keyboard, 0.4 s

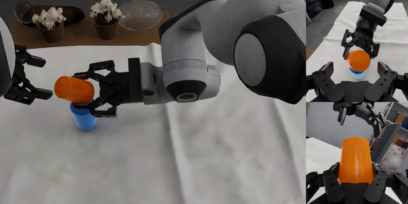R -179 819 671, -100 8 -3, -6 -40 91, 59. L -240 748 650, 75 60 27, 29 6 -95, 85. Camera 946, 0 79 62, 100 0 0

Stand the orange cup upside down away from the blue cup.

R> a1 r2 w2 k11 e1 j1 x40
